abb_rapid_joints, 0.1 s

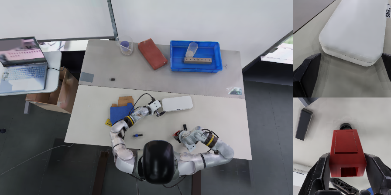R joints -37 -85 34 -45 -48 -68 48, 157 -145 86, 20 17 -96, -62 78 1, 40. L joints -53 28 -66 23 -51 11 -14, 341 -55 30, 40 -77 -49, -87 -48 4, 75. Camera 43 50 1084, 32 0 -95, 3 -100 1
T_ROB_R: MoveAbsJ [-37.4,-85.2,34.3,-45.0,-47.7,-67.7,48.4], vmax, fine, tool0;
T_ROB_R: g_MoveTo 39.9;
T_ROB_L: MoveAbsJ [-53.5,28.4,-65.9,22.7,-51.1,11.0,-13.6], vmax, fine, tool0;
T_ROB_L: g_MoveTo 75.3;

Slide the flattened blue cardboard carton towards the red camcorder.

T_ROB_R: MoveAbsJ [-37.5,-85.2,34.4,-45.1,-47.8,-67.6,48.5], vmax, fine, tool0;
T_ROB_R: g_MoveTo 0.0;
T_ROB_L: MoveAbsJ [-53.2,31.1,-65.9,19.6,-51.6,11.2,-14.2], vmax, fine, tool0;
T_ROB_L: g_MoveTo 75.8;
